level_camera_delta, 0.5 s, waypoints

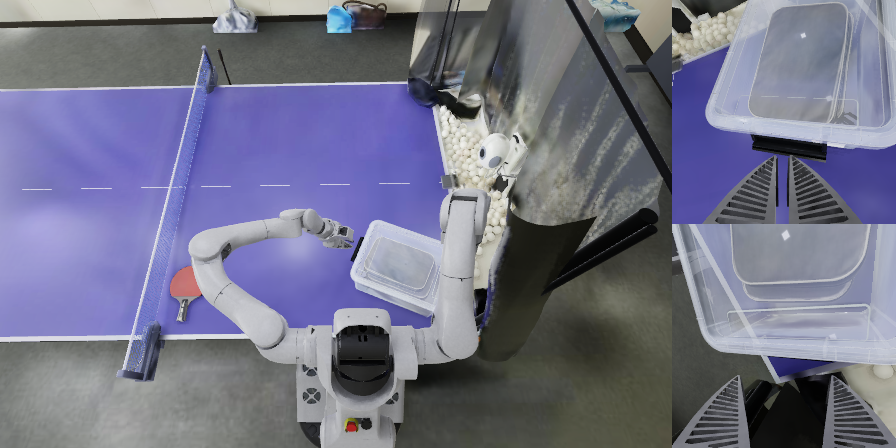R 466 1300 464, 7 90 -42, 45 35 82, 97. L 39 1315 612, 49 86 13, -19 25 -95, 11. Camera 1517, -1 88 47, 100 2 0

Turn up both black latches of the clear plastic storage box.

R501504501490503506523 L493505519511524495489
